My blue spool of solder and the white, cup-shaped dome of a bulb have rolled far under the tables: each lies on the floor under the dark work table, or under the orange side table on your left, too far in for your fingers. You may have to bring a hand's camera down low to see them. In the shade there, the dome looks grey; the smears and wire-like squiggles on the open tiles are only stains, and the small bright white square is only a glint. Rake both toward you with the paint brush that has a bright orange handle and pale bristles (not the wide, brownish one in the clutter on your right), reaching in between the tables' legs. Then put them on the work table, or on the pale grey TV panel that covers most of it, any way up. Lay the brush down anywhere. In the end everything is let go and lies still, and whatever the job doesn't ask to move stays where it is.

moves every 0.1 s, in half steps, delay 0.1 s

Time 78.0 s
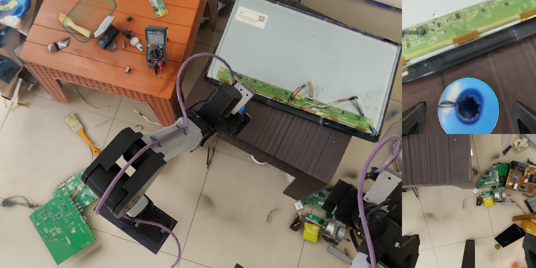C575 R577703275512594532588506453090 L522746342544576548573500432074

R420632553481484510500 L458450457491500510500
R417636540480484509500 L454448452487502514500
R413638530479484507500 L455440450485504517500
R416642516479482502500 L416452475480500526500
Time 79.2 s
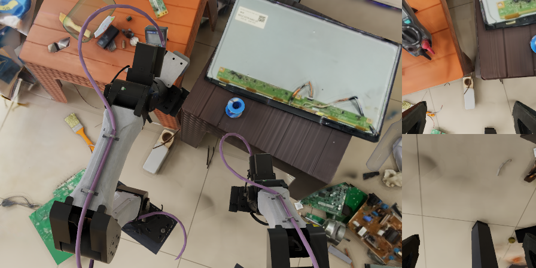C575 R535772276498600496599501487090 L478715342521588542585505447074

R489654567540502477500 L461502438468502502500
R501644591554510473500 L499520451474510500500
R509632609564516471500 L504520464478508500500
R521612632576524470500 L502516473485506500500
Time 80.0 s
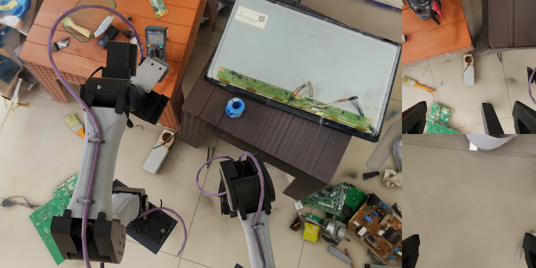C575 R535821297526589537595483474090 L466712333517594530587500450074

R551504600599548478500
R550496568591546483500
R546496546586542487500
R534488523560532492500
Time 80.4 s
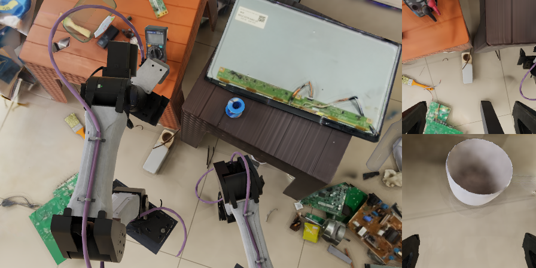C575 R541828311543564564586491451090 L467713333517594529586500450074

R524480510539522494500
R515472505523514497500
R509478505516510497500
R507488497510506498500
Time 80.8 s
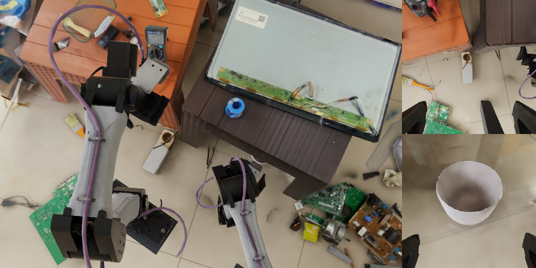C575 R544828313550551570582498443090 L467713333517594528586500450074

R507490495507506497500
R506496493506504498500
R505500491
R504506490
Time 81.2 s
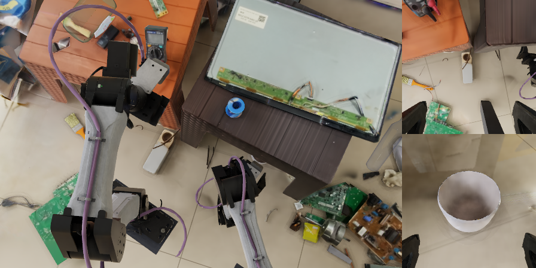C575 R544826314552548571581501441090 L467713333517594528586500450074

R502506490
R500504496
hold
hold
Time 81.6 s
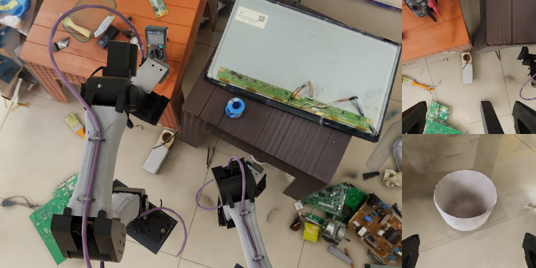C575 R545826313553547571580501440090 L467713333517594529586500450074

hold
R502510514496498500500
R504516529
R513524542496496500500
R522532543493496499500
R535540537490496498500
R538542534488496498500
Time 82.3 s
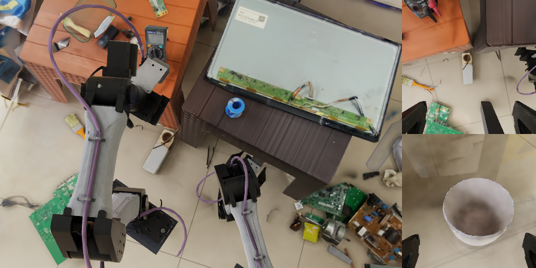C575 R546828320553545572580503440090 L467713333517594529586500450074

R532540534488494498500
R528536536491494499500
R524530531493494499500
R522528526494496500500
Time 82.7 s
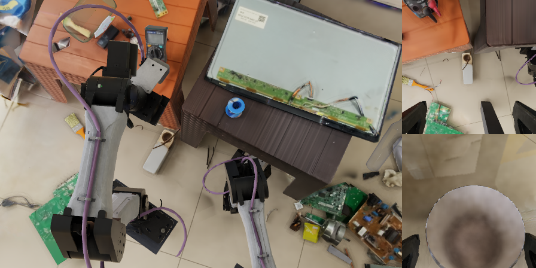C575 R551832326554545571579502439090 L467713333517594529586500450074

R514520513493496499500
R508516508493496499500
R504510505494494500495
R503510503494494500495
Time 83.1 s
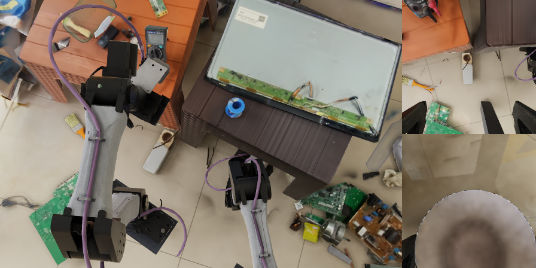C575 R553834328554546571579502439089 L467713333517594529586500450074

R504508505494496500490
R503508503494496500490
R503506503496498500490
R502502504498498501490
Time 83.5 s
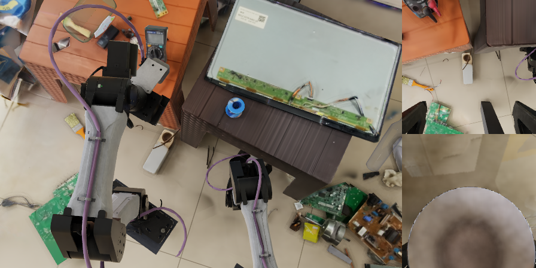C575 R553835328553547571580500440077 L467713333517594529586500450074

R500502504498498501490
R501502502498498501490
R500502500498498501495
R500502500500500500495
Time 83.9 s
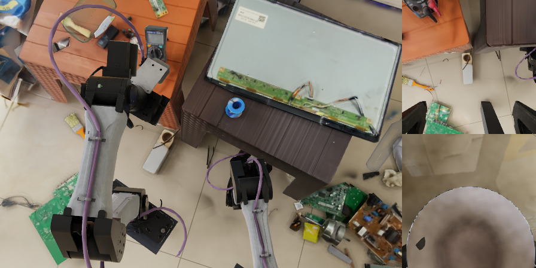C575 R554835329552547571580500440075 L467713333517594529586500450074

R492478491498498501495
R485454485496498500505
R466442467484490498500
R451434466477482497500
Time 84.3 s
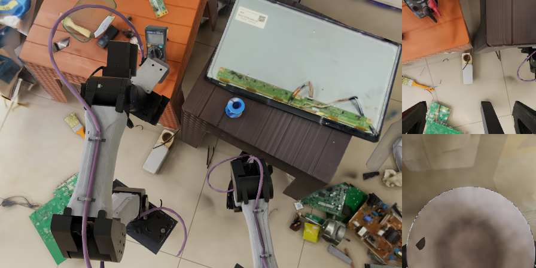C575 R554835325552550569581498441075 L467713333517594529586500450074

R430434462467468499500
R417442448454460500500
R418450424442456501500
R421458405432454505500
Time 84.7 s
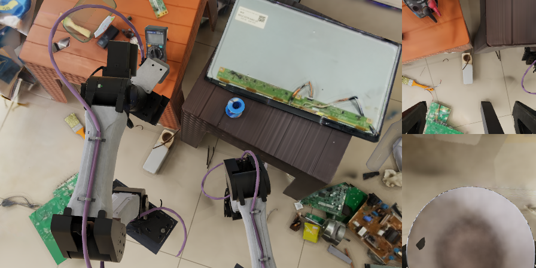C575 R545828312542567561589483457075 L467713333517594529586500450074

R423446396430454510500
R425436390428456515500
R422414403434460524500
R419398412441464529500
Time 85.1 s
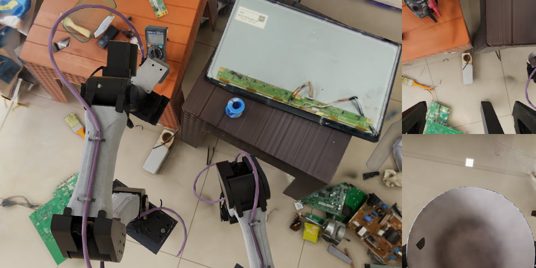C575 R536820297528585544596478481075 L467713333517594529586500450074

R416378436455470537500
R415368449467474540500
R418362470481478543500
R421358483490482543500
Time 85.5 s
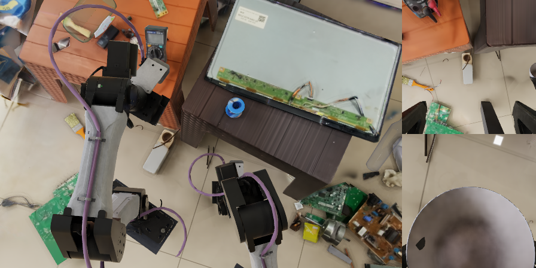C575 R522798291503596528600496501075 L467713333517594529586500450074

R428354498503484542500
R432350509511484541500
R443348520523486538500
R451346527531486537500
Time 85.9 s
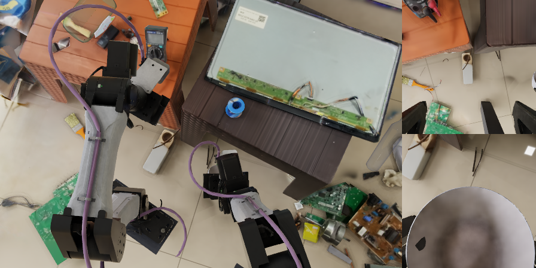C575 R511773295480592533598518509075 L467713333517594529586500450074

R470342543542490532500
R488340555548494527500
R521344569557500517500
R541348582565506509500
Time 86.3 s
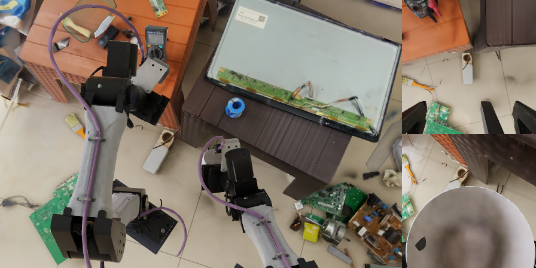C575 R508750302465579550594531517075 L467713333517594529586500450074

R575362594568518497500
R598372602569524488500
R625404595562534478500
R644426589557540471500
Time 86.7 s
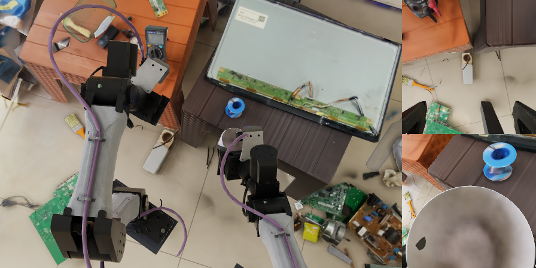C575 R521735313471564571595526515075 L467713333517594529586500450074

R654458572547544467500
R657492553535546465500
R641518531525542468500
R626524520522538471500
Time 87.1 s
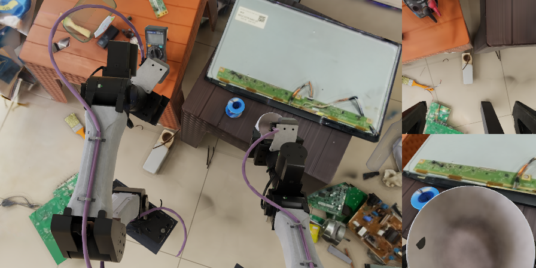C575 R542733322494555583599513499075 L467713333517594529586500450074

R583522517521526478500
R550520516522516484500
R523512514519508490500
R514508512518504492500
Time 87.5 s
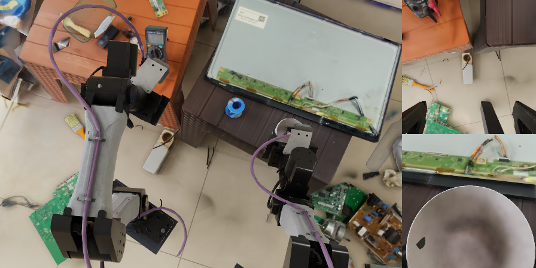C575 R557746322511554583599503484075 L467713333517594529586500450074

R510498509515504494500
R508498503509504496500
R506498500505504496500
R506498498503504497500
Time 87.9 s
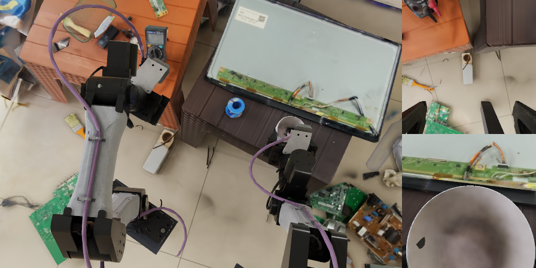C575 R558746324512549586599502485075 L467713333517594529586500450074

R505498496503504497500
R505498496
R506498498
R504498498
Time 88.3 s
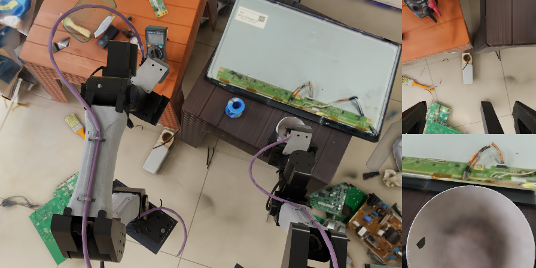C575 R558746324513548587599502484075 L467713333517594529586500450074

hold
hold
hold
hold
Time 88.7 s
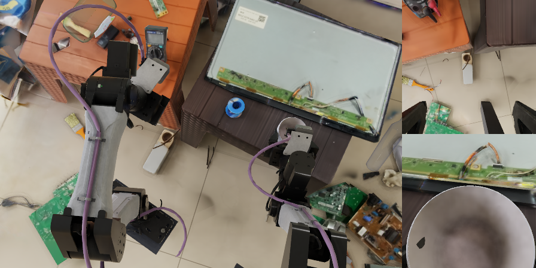C575 R559746323515548587598501483075 L467713333517594529586500450074

hold
hold
R498498501501500502515
R498498501501500502515
R499498503501500502510
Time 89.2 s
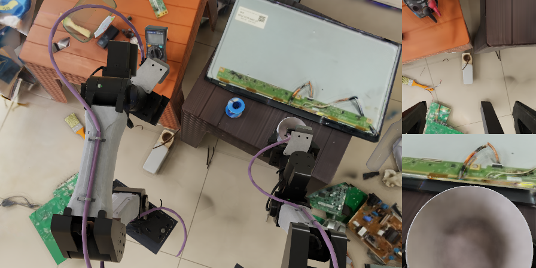C575 R559746323515548586598501482084 L467713333517594529586500450074

hold
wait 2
R497486482
R493476464496500502500
R489458448
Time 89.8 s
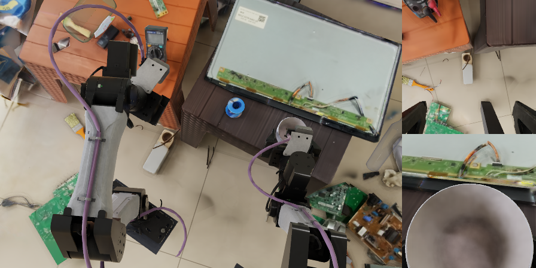C575 R559747322515549586598501482089 L467713333517594529586500450074

R488440446498500501500
R489430444
R489432437492500501500
R490432441490500502500
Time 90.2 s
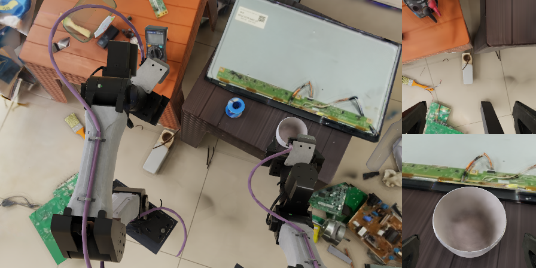C575 R557735314515547587598501482089 L467713333517594529586500450074

R489436444488500503500
R490434452490500502500
R492420460496500502500
R495438474
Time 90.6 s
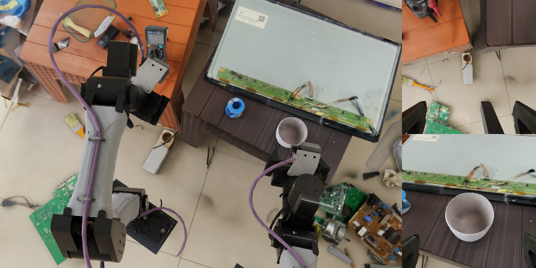C575 R556725307515547587598501482089 L467713333517594529586500450074

R497466484
R499496492
R498500496
R498490501
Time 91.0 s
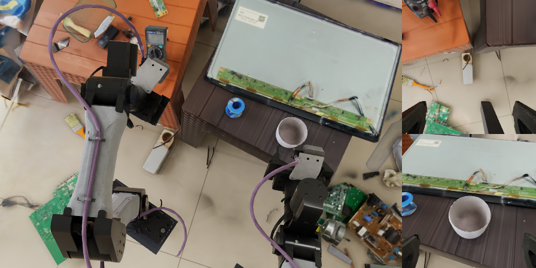C575 R555718304515548586598501482089 L467713333517594529586500450074

R499486503
R502484504
R501488502
R499490503
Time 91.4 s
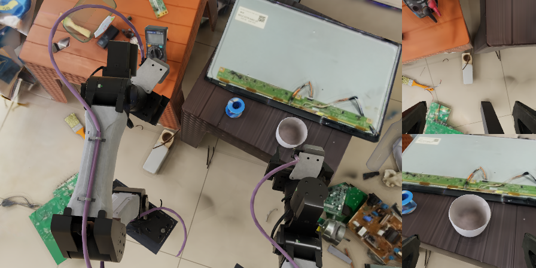C575 R555718304515549586598501482089 L467713333517594529586500450074

R498492501
R500492500
R500494500
hold
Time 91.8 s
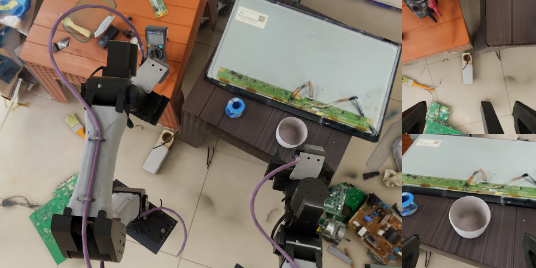C575 R555717304515548586598501482089 L467713333517594529586500450074

hold
hold
hold
hold
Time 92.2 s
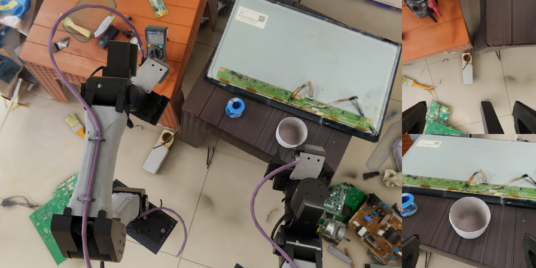C575 R555717304515548587598501482089 L467713333517594529586500450074

hold
hold
hold
hold
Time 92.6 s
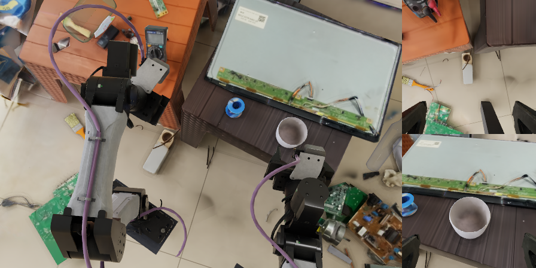C575 R555717304515548587598501482089 L467713333517594529586500450074

hold
hold
hold
hold
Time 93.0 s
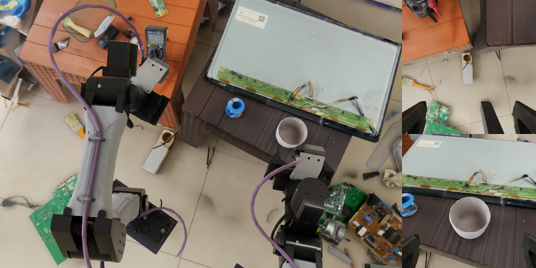C575 R555717304515548587598501482089 L467713333517594529586500450074

done
